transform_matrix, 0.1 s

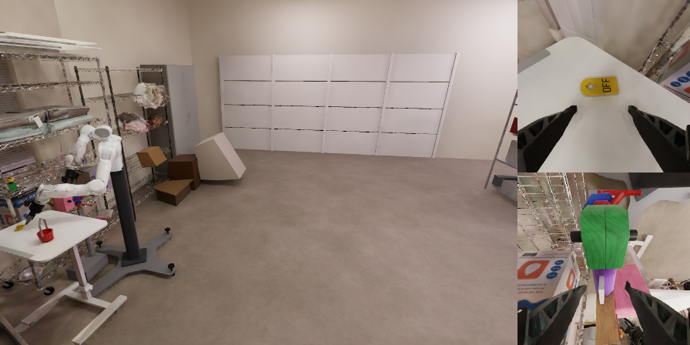R 403 -47 76, 22 49 -85, -86 51 7, 65. L 541 388 22, 60 2 -80, 4 -100 0, 87. Camera -412 2536 1026, -32 -88 -35, -94 35 0
right matrix: -0.469 -0.856 0.217 0.403 -0.707 0.512 0.488 -0.047 -0.529 0.075 -0.845 0.076; gripper: 0.065
left matrix: 0.799 0.035 0.600 0.541 0.027 -0.999 0.023 0.388 0.600 -0.002 -0.800 0.022; gripper: 0.087

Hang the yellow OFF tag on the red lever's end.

right matrix: -0.469 -0.856 0.217 0.403 -0.707 0.511 0.488 -0.047 -0.529 0.075 -0.845 0.076; gripper: 0.066
left matrix: 0.814 0.053 0.579 0.545 0.037 -0.999 0.041 0.393 0.580 -0.012 -0.814 0.022
